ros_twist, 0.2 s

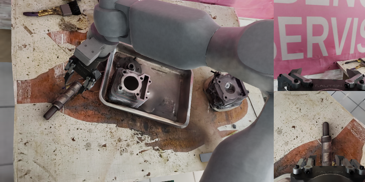R 448 -140 76, -18 18 -97, 71 71 0, 44. L 419 311 253, 92 -29 -25, -29 -96 1, 101. Camera 146 -2 847, 33 -38 -86, -13 -92 36

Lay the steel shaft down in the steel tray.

right_twist: {linear: {x: -0.005, y: 0.016, z: -0.007}, angular: {x: -0.01, y: -0.01, z: 0.04}}
right_gripper: {position: 0.045}
left_twist: {linear: {x: 0.000, y: 0.000, z: 0.000}, angular: {x: 0.00, y: 0.00, z: 0.00}}
left_gripper: {position: 0.101}
